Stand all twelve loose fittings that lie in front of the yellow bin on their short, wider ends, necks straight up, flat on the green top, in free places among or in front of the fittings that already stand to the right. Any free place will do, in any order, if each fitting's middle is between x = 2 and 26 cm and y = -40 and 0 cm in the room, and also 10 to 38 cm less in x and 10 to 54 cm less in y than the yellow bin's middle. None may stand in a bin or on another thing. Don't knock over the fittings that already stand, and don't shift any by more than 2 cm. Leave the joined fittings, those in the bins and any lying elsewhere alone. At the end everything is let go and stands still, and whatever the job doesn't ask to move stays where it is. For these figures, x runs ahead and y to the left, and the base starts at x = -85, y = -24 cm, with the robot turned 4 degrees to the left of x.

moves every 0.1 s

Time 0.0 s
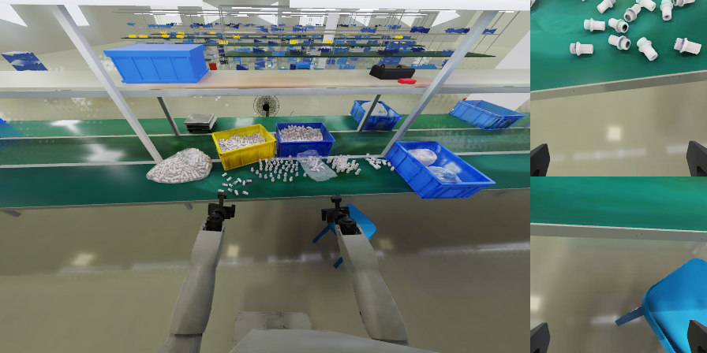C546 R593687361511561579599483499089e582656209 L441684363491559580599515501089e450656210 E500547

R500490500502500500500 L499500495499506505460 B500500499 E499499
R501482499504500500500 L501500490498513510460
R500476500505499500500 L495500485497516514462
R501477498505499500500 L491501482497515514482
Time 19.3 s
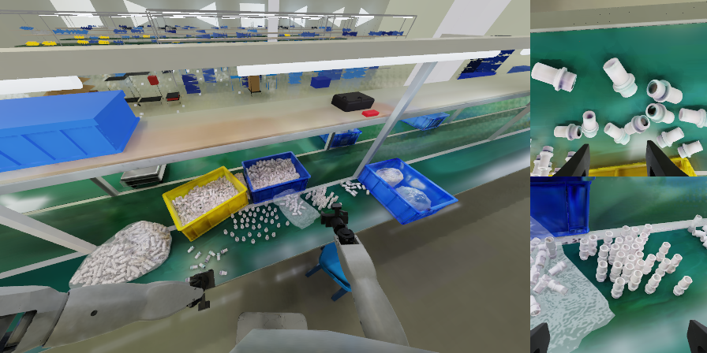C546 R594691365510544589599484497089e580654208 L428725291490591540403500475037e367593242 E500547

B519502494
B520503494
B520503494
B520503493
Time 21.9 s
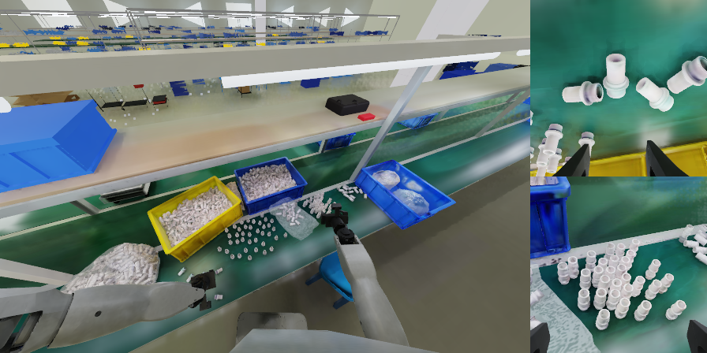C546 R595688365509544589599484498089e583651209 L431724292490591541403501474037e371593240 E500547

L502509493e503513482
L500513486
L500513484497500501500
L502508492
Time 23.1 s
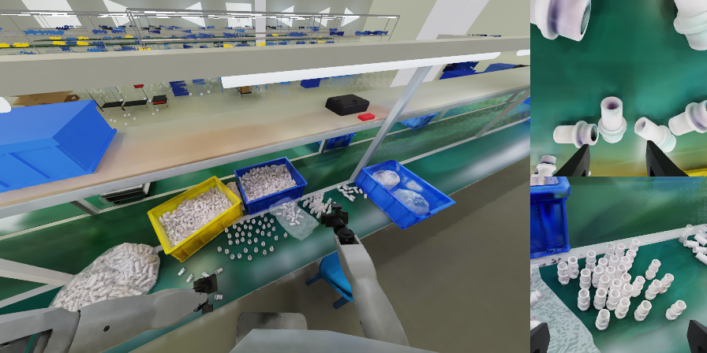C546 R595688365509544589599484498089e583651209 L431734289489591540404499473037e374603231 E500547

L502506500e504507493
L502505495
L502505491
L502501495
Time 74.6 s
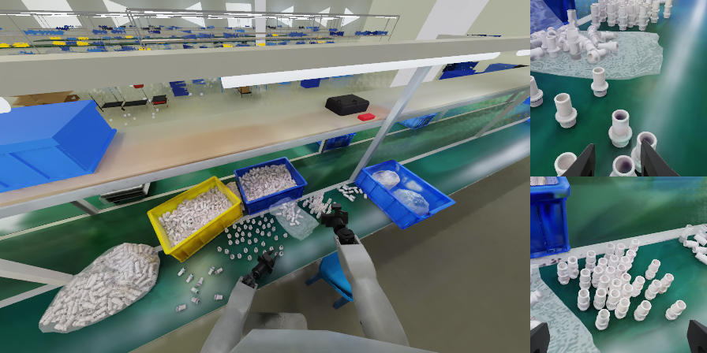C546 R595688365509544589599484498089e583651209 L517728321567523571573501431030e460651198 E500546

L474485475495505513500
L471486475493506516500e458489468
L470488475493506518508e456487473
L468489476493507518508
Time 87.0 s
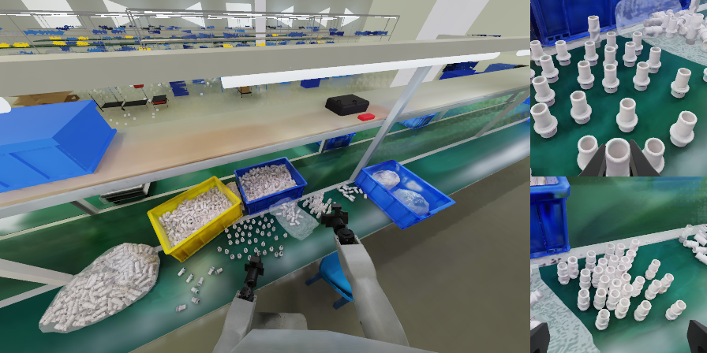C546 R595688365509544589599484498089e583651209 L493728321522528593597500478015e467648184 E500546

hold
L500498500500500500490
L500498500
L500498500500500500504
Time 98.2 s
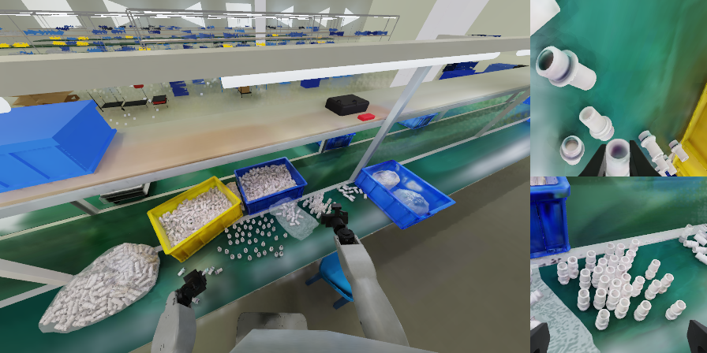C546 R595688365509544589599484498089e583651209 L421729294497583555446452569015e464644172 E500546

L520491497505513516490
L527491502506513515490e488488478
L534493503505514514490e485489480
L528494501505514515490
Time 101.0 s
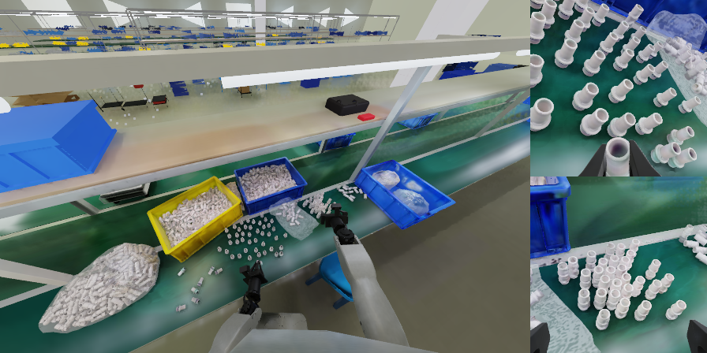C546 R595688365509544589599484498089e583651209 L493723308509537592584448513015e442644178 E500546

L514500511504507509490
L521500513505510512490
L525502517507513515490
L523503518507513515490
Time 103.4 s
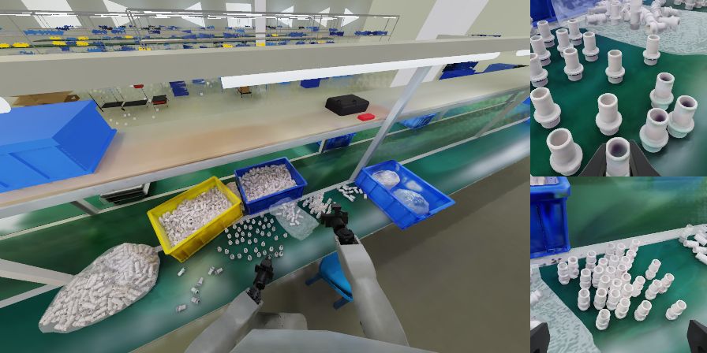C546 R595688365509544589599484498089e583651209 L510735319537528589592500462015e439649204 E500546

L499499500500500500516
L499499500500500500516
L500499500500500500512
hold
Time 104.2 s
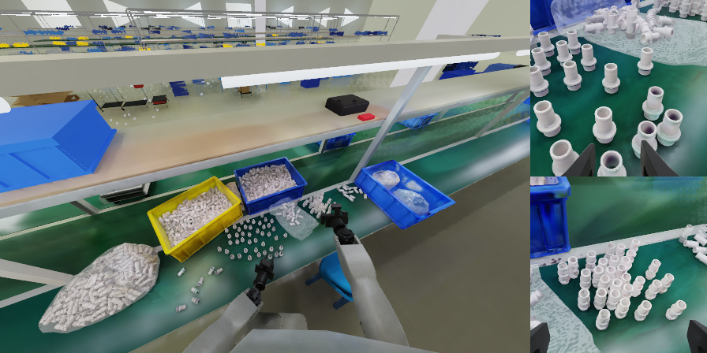C546 R595688365509544589599484498089e583651209 L509728316537530588592499461029e434647200 E500546

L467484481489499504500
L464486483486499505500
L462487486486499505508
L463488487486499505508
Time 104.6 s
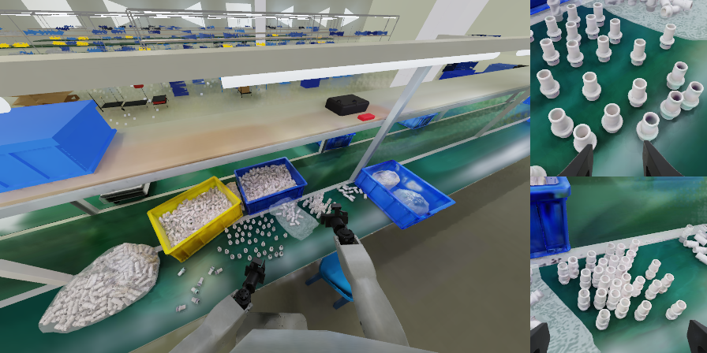C546 R595688365509544589599484498089e583651209 L496724310533549581593497463034e420641193 E500546

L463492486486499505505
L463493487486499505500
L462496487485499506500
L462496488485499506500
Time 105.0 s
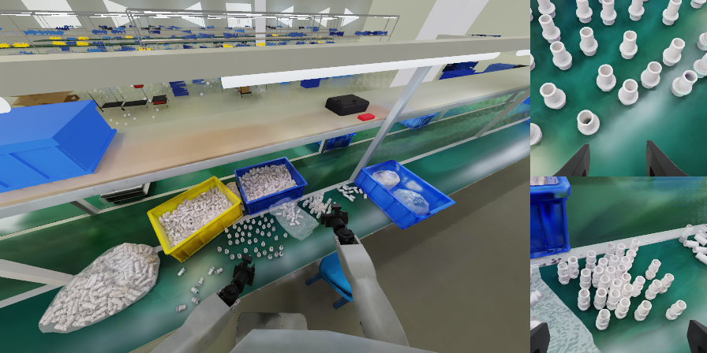C546 R595688365509544589599484498089e583651209 L482722305528567569594496465037e409635191 E500546

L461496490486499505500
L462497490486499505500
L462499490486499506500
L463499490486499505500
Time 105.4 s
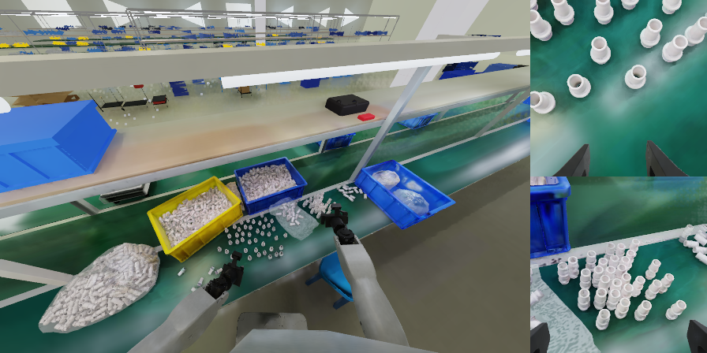C546 R595688365509544589599484498089e583651209 L467722302522581554595496468037e401630192 E500546

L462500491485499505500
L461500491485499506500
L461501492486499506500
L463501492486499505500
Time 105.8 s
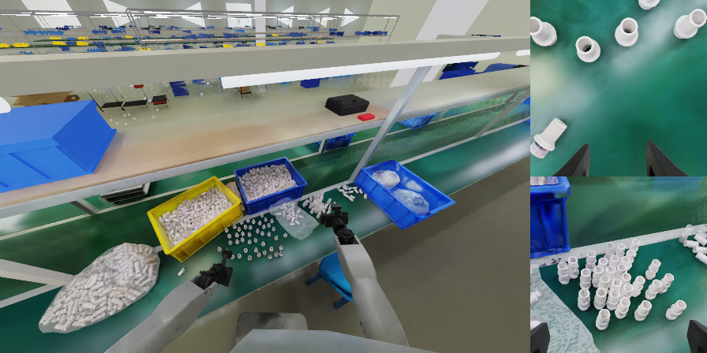C546 R595688365509544589599484498089e583651209 L453723297515593535595495470037e394626194 E500546

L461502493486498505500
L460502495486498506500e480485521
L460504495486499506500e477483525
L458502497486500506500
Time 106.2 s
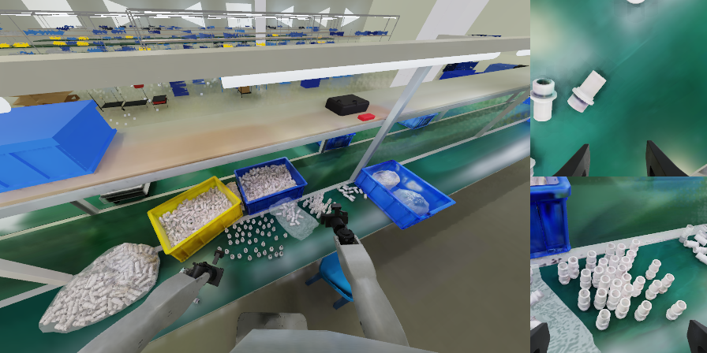C546 R595688365509544589599484498089e583651209 L440726292509599514596495473037e388621201 E500546

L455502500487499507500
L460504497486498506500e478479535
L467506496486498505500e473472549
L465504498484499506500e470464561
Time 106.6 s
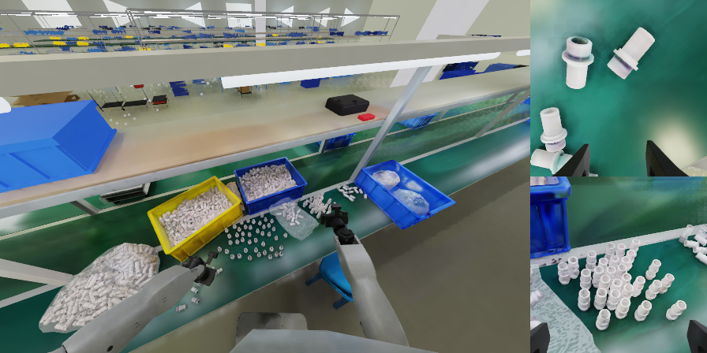C546 R595688365509544589599484498089e583651209 L431729288504600496596495474037e383617210 E500546

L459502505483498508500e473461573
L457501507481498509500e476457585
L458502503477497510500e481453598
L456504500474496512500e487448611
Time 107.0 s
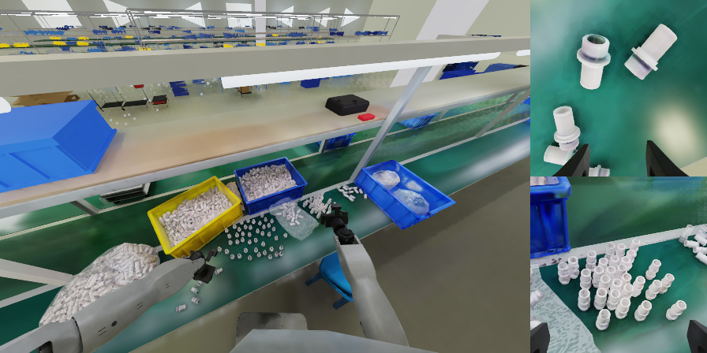C546 R595688365509544589599484498089e583651209 L429730289502599488596495474037e380612222 E500546

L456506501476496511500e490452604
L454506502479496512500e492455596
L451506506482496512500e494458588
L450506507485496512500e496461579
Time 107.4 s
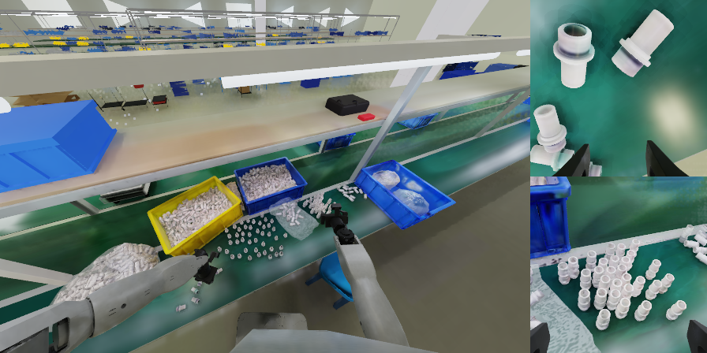C546 R595688365509544589599484498089e583651209 L429733286501598478596493474037e379610232 E500546

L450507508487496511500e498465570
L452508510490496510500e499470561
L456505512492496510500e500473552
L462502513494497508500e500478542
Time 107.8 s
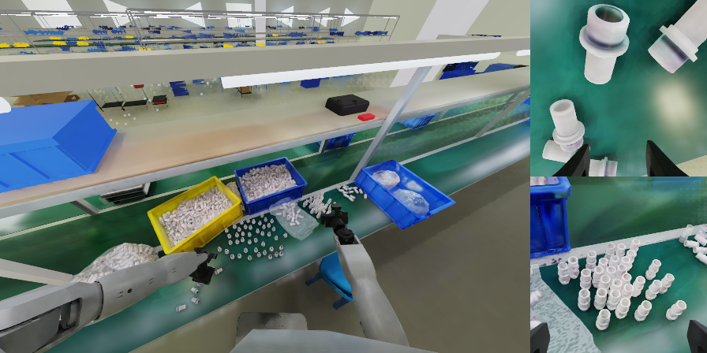C546 R595688365509544589599484498089e583651209 L424736285497595470597496476037e379606242 E500546

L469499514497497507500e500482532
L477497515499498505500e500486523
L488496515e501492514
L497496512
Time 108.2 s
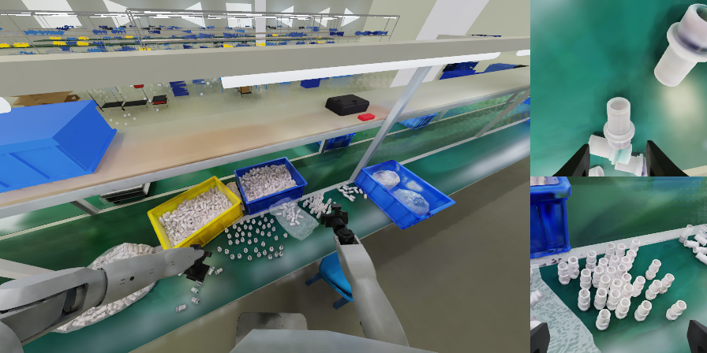C546 R595688365509544589599484498089e583651209 L416735288492594468597500478037e379602248 E500546

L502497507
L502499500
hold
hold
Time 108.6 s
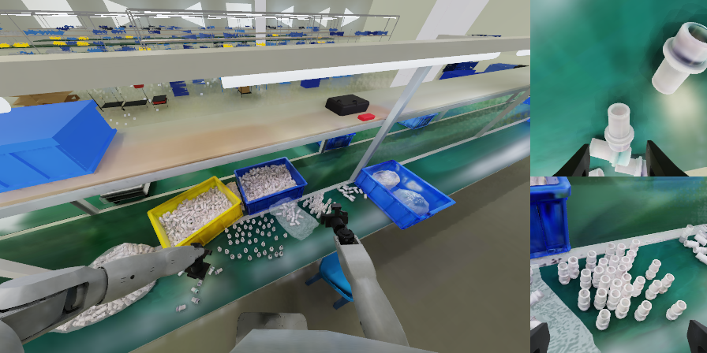C546 R595688365509544589599484498089e583651209 L416735289492595468598500478037e379602249 E500546

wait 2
L501504500500499500500
L501509501500498500500
L501507500
L501506500
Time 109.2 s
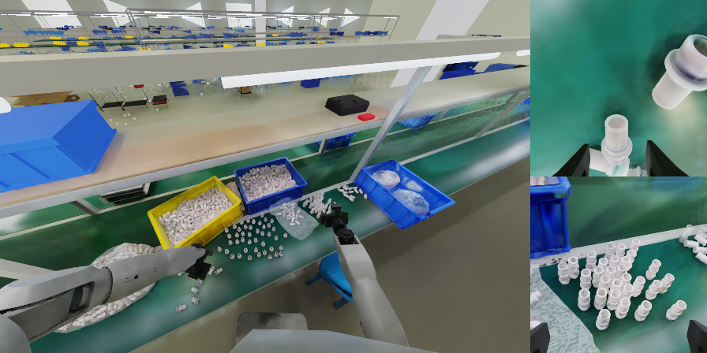C546 R595688365509544589599484498089e583651209 L417738289493595468598501479037e380604249 E500546

L500506500
L499507500
L500507499
L499507500
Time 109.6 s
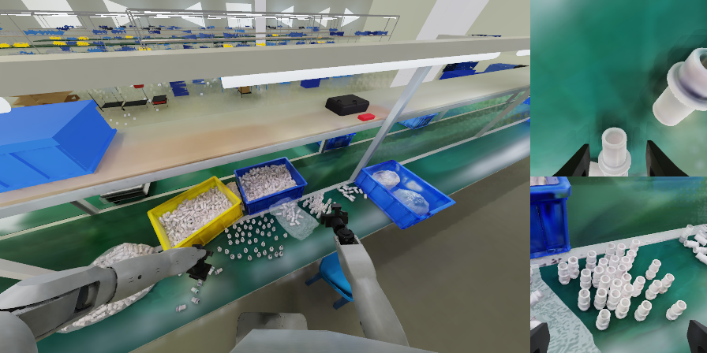C546 R595688365509544589599484498089e583651209 L417741289493595468598500480037e382605250 E500546

L499507500
L500504500
hold
hold
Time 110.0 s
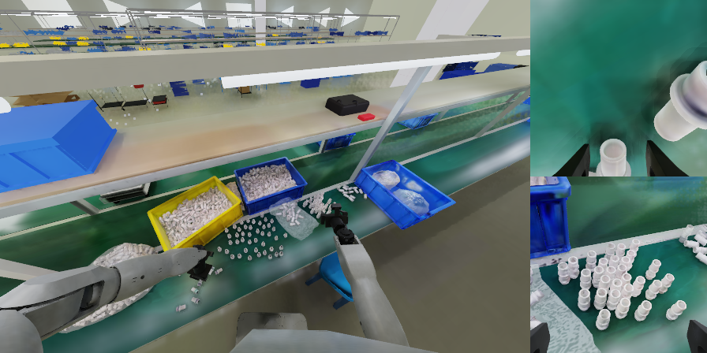C546 R595688365509544589599484498089e583651209 L417743289493595468598500480037e383606250 E500546

hold
L499498500
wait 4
L500499500500500500464
L500499500500500500464
L500499500500500500478
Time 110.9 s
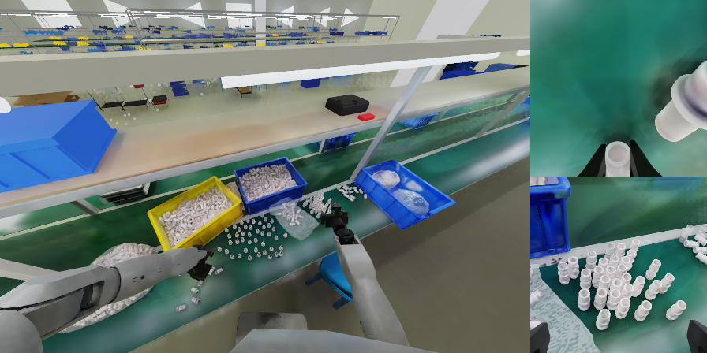C546 R595688365509544589599484498089e583651209 L417743289493595468598500480015e383606250 E500546

L500498500500500500486
L500491500500500500486
L500484500500500500486
L506476502506501497490
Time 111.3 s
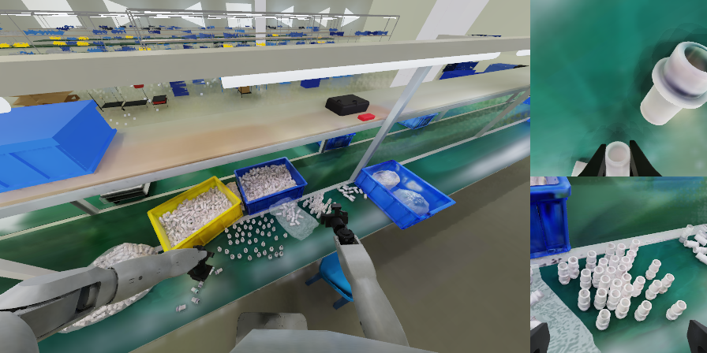C546 R595688365509544589599484498089e583651209 L419740288494595469598499479015e381604249 E500546

L510472504512502495490
L519474506515502494490
L526479503514502494490
L532484503514502494490
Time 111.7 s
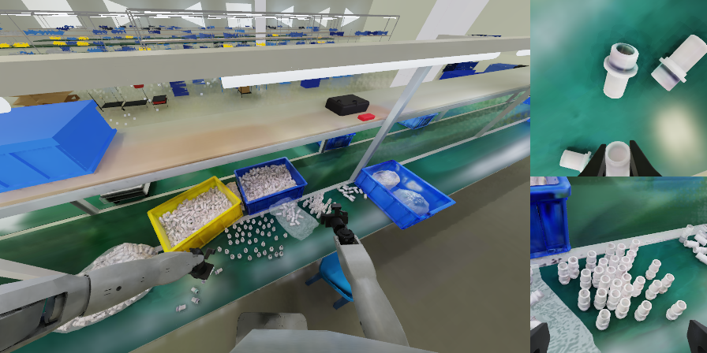C546 R595688365509544589599484498089e583651209 L426731292501599489597496476015e374598244 E500546

L536487501514503494490
L535490501514503494490
L535491502514502494490e499505486
L534492503514502494490e501507485
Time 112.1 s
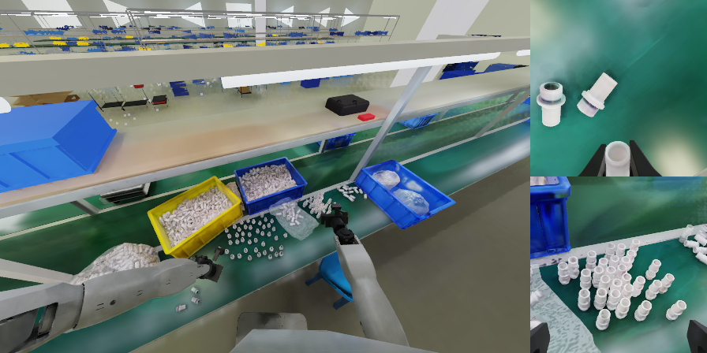C546 R595688365509544589599484498089e583651209 L441727295510599511595494471015e374599240 E500546

L535494500514502494490
L537496496513503494490
L537496500513503494490
L541494505514503494490
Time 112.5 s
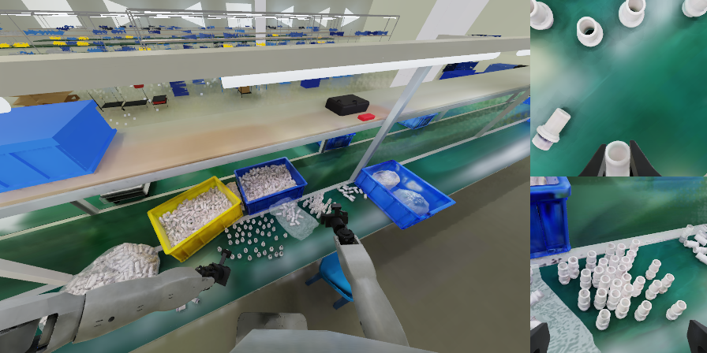C546 R595688365509544589599484498089e583651209 L454725296518594530594493466015e375602237 E500546

L541495505514503494490
L540495506514503493490
L539496506514502493490
L538498506514502494490e515520494
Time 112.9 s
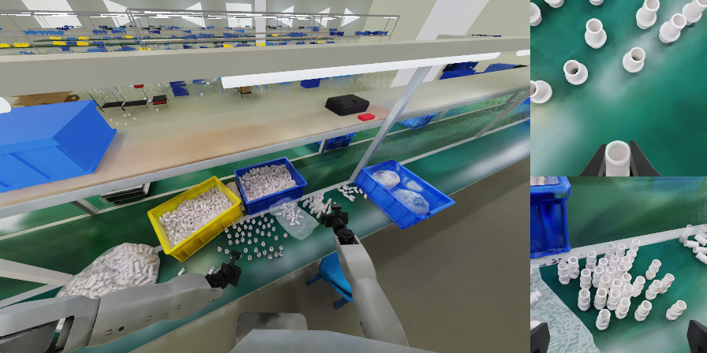C546 R595688365509544589599484498089e583651209 L469723301528583548592492461015e379608237 E500546

L539498507514503494490e517522495
L538501506513502494490
L537501508513502494490
L537500513514502494490
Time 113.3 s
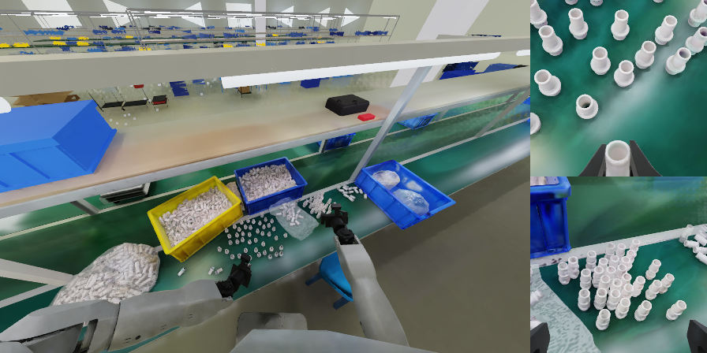C546 R595688365509544589599484498089e583651209 L484723304536569563589493456015e386617236 E500546

L537500514514503494490
L535503515514503494490
L533504517514502493490
L528508514514502494490
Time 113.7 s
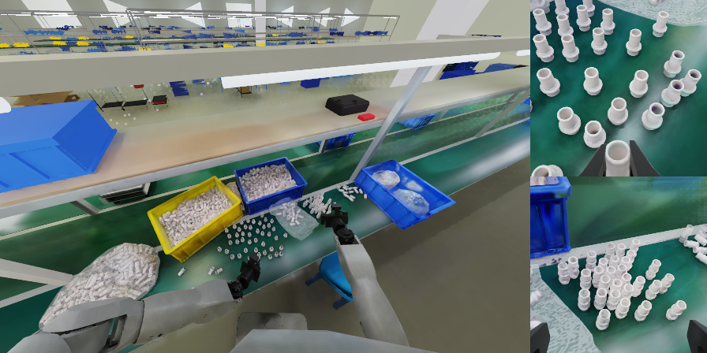C546 R595688365509544589599484498089e583651209 L496723312544550575588496452015e396625238 E500546

L525509512514503494490e529522497
L518511510514503494490e528520495
L512513506513502494490
L507513503513502494490
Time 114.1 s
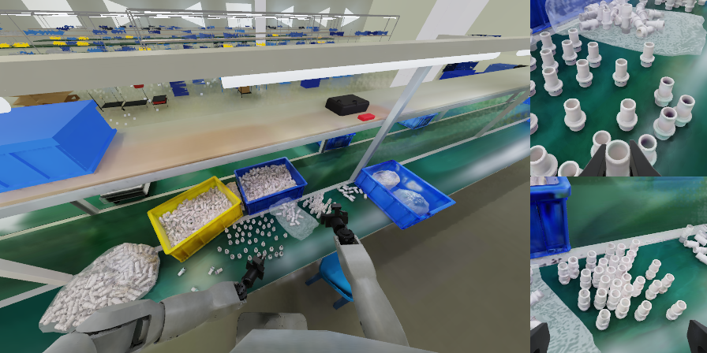C546 R595688365509544589599484498089e583651209 L502727317550530581585499448015e406633237 E500546

L506512502514502494490
L504512499508501497504
L504511498
L503507499
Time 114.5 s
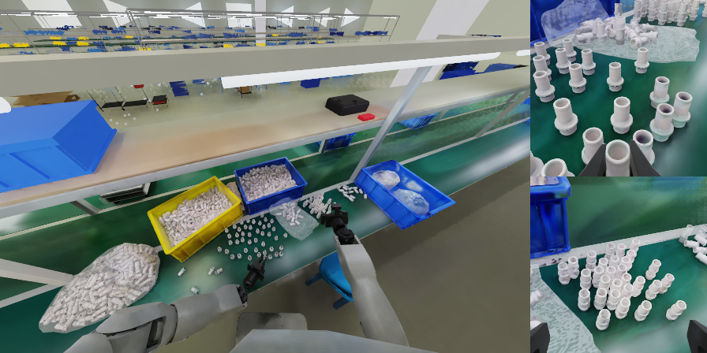C546 R595688365509544589599484498089e583651209 L503731316553520583584500446015e413637236 E500546

L500507501500500500490e508505491
L500507501e508506489
L501509497499499500504
L503507493
